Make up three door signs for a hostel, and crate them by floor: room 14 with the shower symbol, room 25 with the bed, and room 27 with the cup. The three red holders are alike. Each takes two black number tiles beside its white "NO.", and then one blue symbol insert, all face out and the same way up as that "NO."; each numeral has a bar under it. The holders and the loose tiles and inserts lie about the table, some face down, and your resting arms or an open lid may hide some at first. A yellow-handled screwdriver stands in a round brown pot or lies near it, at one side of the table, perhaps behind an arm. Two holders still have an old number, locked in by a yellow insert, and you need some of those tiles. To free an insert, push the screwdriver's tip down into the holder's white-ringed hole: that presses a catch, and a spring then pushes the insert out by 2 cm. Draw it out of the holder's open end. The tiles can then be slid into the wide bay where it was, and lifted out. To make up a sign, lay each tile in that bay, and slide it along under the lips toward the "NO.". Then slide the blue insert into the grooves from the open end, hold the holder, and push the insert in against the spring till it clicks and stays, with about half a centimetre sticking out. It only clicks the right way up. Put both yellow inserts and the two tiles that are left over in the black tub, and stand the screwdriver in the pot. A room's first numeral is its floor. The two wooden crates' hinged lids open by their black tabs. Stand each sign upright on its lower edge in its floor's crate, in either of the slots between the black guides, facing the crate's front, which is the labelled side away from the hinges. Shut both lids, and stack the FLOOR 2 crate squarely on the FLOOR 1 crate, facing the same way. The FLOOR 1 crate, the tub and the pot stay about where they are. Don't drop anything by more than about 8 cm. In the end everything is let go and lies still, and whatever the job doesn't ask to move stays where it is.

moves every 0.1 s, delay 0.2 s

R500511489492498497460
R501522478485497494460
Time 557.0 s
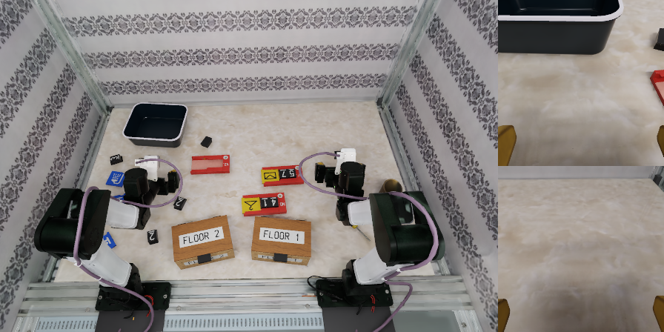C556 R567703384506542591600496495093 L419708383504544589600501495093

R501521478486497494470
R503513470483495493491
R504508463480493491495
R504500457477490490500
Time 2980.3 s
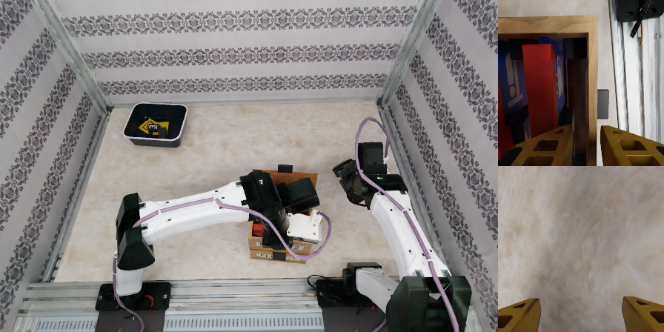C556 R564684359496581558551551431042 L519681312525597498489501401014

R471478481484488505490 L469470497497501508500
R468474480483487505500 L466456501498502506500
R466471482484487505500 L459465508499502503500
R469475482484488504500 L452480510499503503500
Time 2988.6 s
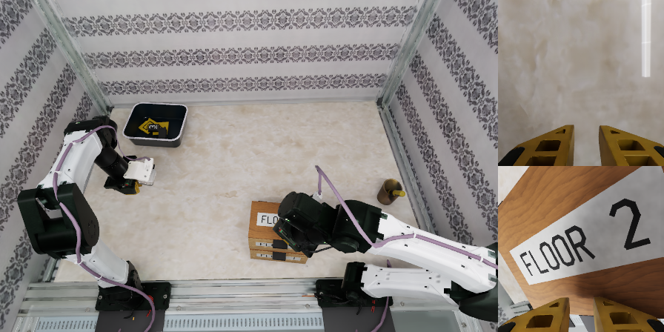C556 R515676314458586529570551450013 L413690355522598497490499401014

R519444506500487502500
R520452513501484509500
R522468512500482509500
R520475511502482510500
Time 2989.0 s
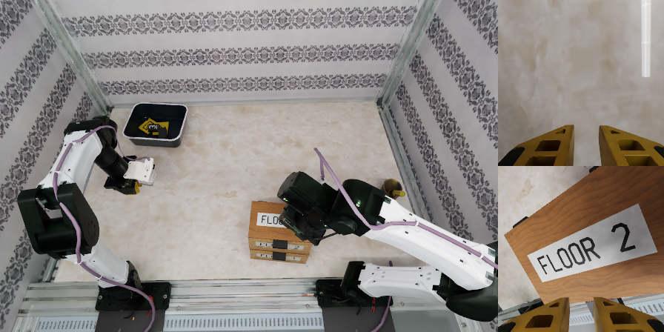C556 R522666320466590528575544450013 L413690355522598497490499401014

R515473512505482512500
R514474517507484513500
R507474512507485512500
R506476515508487511500
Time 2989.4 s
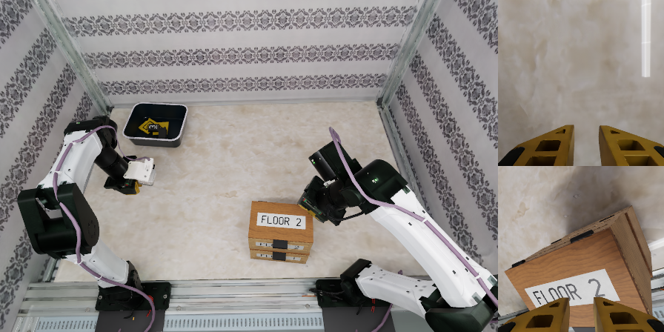C556 R534666328466591524576541450013 L413690355522598497490499401014

R507479519509489510500
R513480526510493510500
R507479522511492509500
R506483522512492509500
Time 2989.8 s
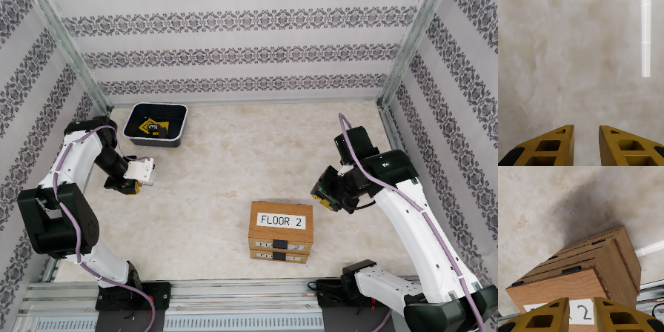C556 R541667334465591523576542450013 L413690355522598497490499401014

R507486525513493509500
R513491532514495508500
R507492530514495507500
R506498530513494507500
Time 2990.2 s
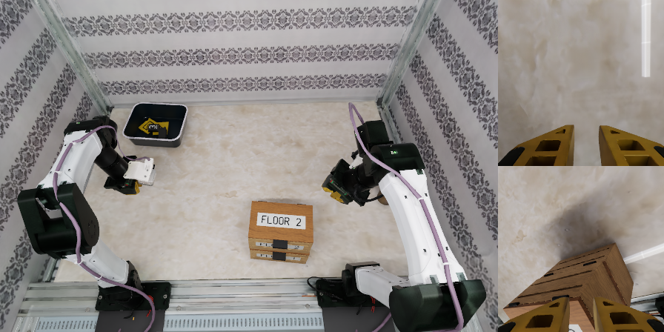C556 R548669340465591524575543449013 L413690355522598497490499401014

R508501531513494507500
R513506534513496507500
R509502531513495506500
R507503530513495506500
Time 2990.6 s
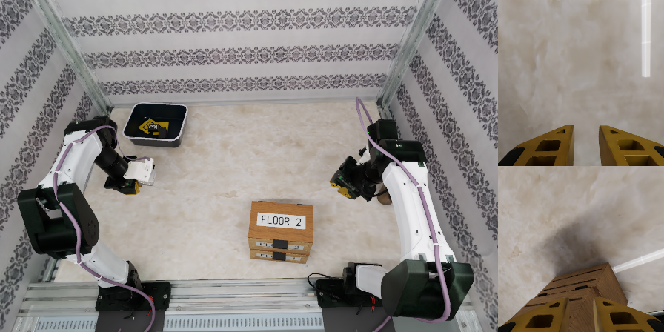C556 R555676346465591524574543447013 L413690355522598497490499401014

R506503528512496506500
R507506527511497507500
R505504525510497507500
R503499524511497506500
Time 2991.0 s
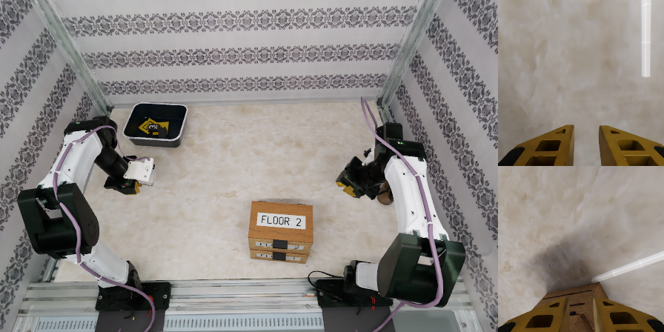C556 R561684350465591523573542446013 L413690355521598497490499401014

R498491521512496506500
R497490519512496506500
R497491517511497507500
R497493516510497507500
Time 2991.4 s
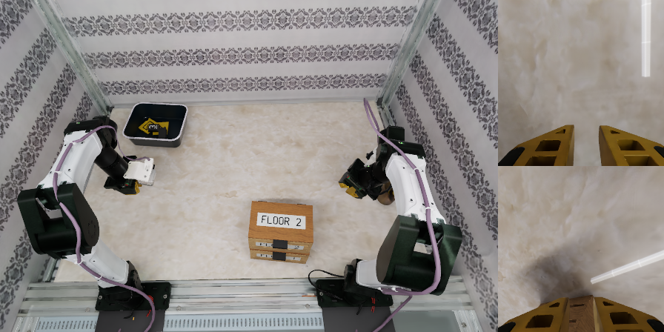C556 R564689353465591522572541445013 L413690355521598497490499401014

R497493516509498507500
R496491516510497507500
R496491516510498507500
R496491516509498507500
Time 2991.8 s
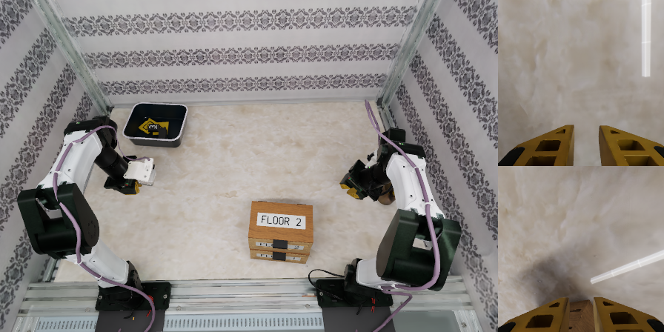C556 R566692353465591522572541444013 L413690355521598497490499401014

R495489516510497506500
R494486516510497506500
R493484515511497506500
R493484514511497506500
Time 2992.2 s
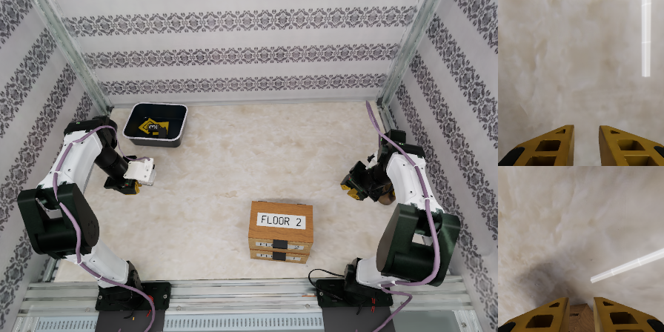C556 R567694354465591521571541443013 L413690355521598497490499401014

R493484514511497506500
R493484514510497506500
R493484512509498506500
R494486510508498505500
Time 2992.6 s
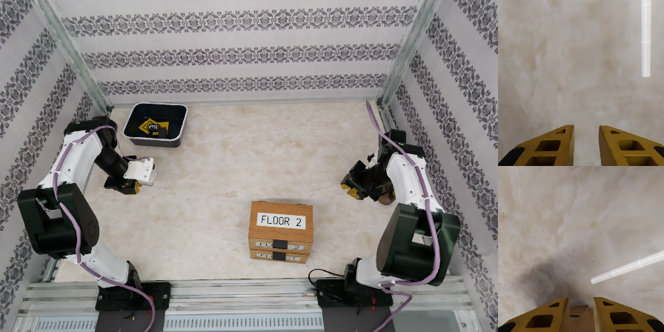C556 R567694354464591522572542444013 L413690355521598497490499401014

R496487508507499504500
R498489507505499502500
R499490505504500500500
R500492503
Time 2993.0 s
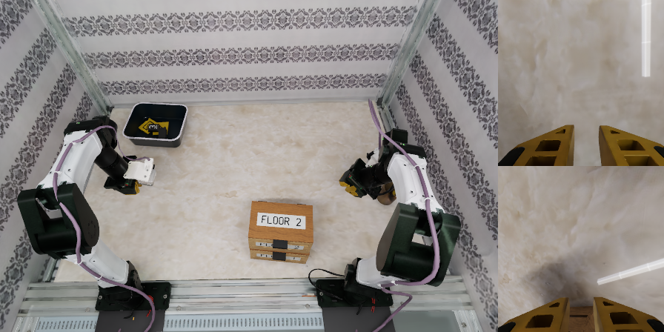C556 R565692356459587526570549448013 L413690355521598497490499401014

R500496501
hold
hold
hold
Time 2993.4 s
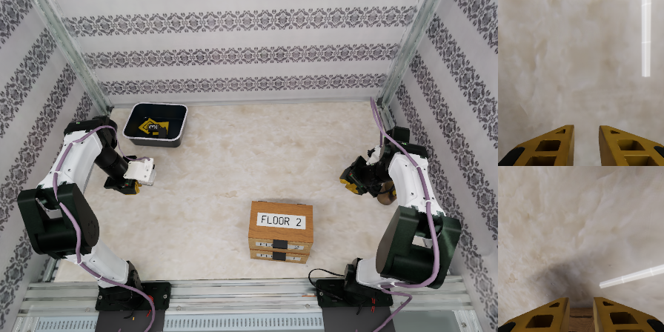C556 R565690357459587528570550449013 L413690355521598497490499401014

hold
R501501500499501500540 L500500500500500500540
R501500500499501500540 L500500500500500500540
R501500500499500500540 L500500500500500500540
R500501500499500500540 L500500500500500500540
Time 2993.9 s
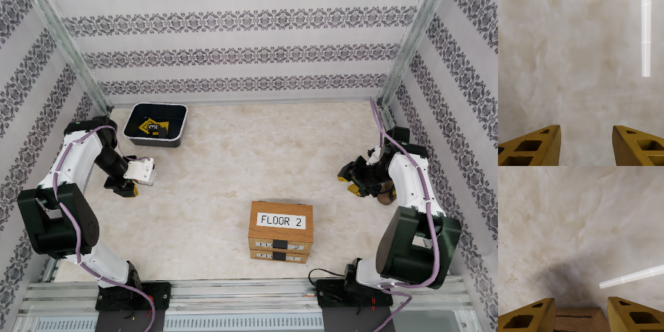C556 R565690357459587529570550449042 L413690355521598497490499401042

R500502499499500500532 L500500500500500500531
R500503498499500500512 L500500500500500500512
R500503498
R500503498
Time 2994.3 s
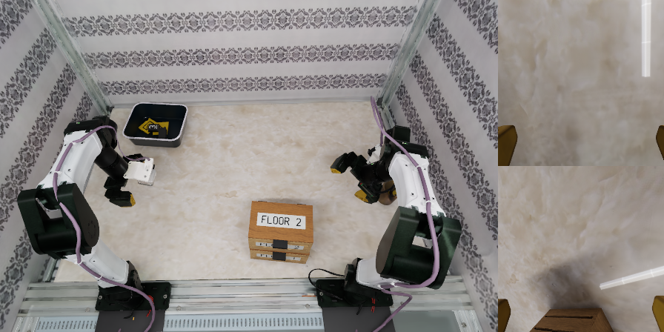C556 R565690358459586529570550449093 L413690355521598497490499401092

R500503498
R500503498
R500503498
R500503498
R500502498
R500502498
R500502498
R500502498
R499502498
R499502498
R500502499
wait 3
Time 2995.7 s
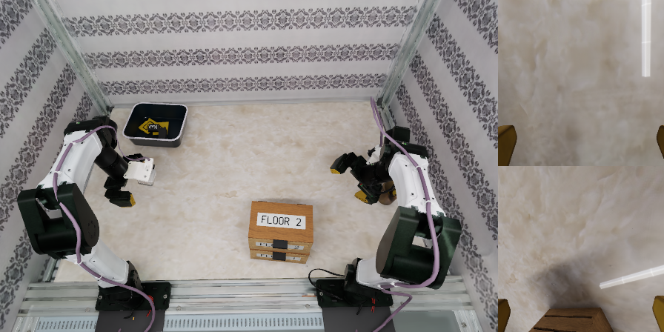C556 R565690357459587529570550449093 L413690355521598497490499401092

hold
hold
hold
hold
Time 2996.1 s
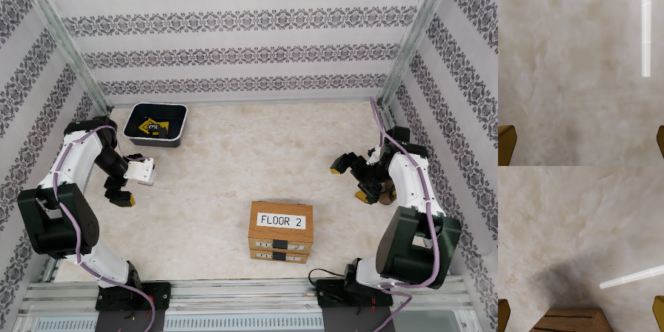C556 R565690357459587529570550449093 L413690355521598497490499401092

hold
hold
hold
hold
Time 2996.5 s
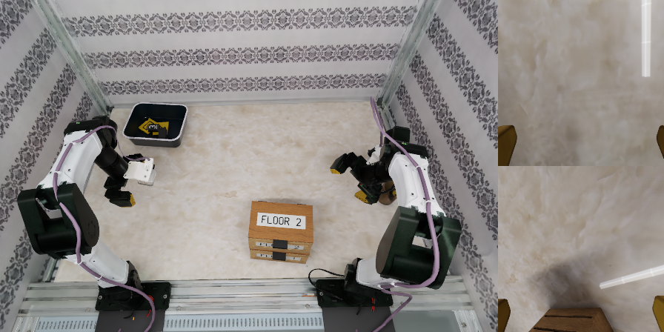C556 R565690357459587529570550449093 L413690355521598497490499401092

hold
hold
hold
hold
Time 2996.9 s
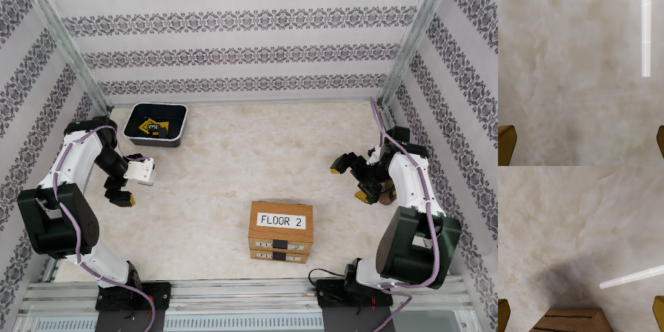C556 R565690357459587529570550449093 L413690355521598497490499401092

done
